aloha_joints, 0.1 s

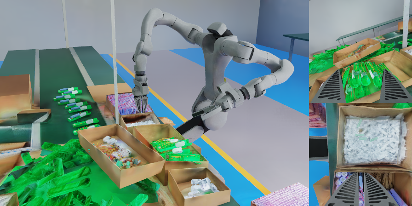R joints 38 -17 -137 -105 82 -45 28, 440 -85 82, -2 0 -100, 100 -3 -2, 12. L joints 158 -5 -54 -157 -26 12 -31, 312 410 226, 94 -3 -35, -13 -95 -28, 119. Camera 1006 1684 818, -32 -88 -34, -94 34 0
[2.755, -0.082, -0.951, -2.742, -0.449, 0.216, -0.535, 0.99, 0.664, -0.300, -2.390, -1.831, 1.439, -0.793, 0.489, 0.10]

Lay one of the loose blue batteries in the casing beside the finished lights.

[2.755, -0.082, -0.951, -2.742, -0.449, 0.216, -0.535, 0.99, 0.688, -0.336, -2.369, -1.970, 1.524, -0.834, 0.267, 0.11]
